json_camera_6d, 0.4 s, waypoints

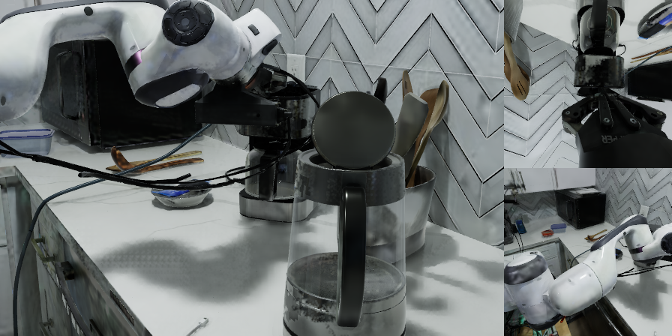R 25 -145 1103, 33 14 93, -94 -7 34, 0. Camera 404, 0 -97 -25
{"arm": {"position": [0.025, -0.145, 1.103], "rotation": [-0.119, 0.987, -0.110, -0.936, -0.075, 0.345], "gripper": 0.000}}

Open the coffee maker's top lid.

{"arm": {"position": [0.044, -0.237, 1.131], "rotation": [-0.120, 0.991, -0.052, -0.932, -0.094, 0.351], "gripper": 0.000}}
